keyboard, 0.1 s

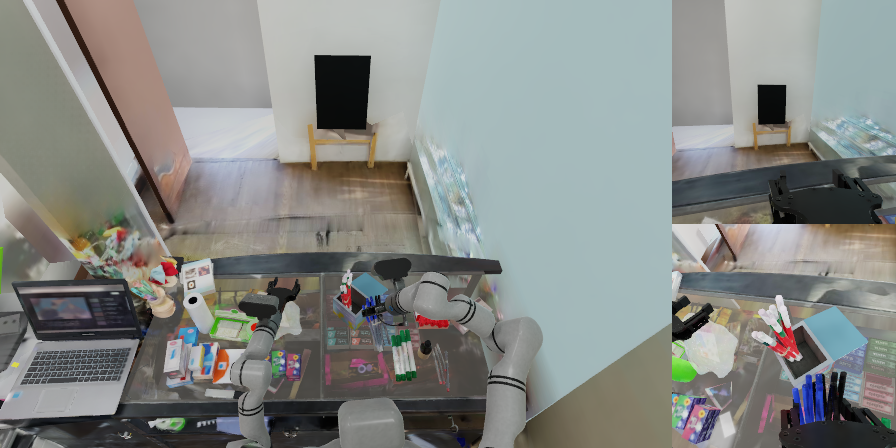R 112 922 510, -27 90 35, 94 17 30, 52. L -156 937 620, 14 29 95, 99 -2 -14, 62. Camera 1091, 0 73 68, 100 0 0

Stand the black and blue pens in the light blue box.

R> a3 r9 w5 i3 q1 j2 x41
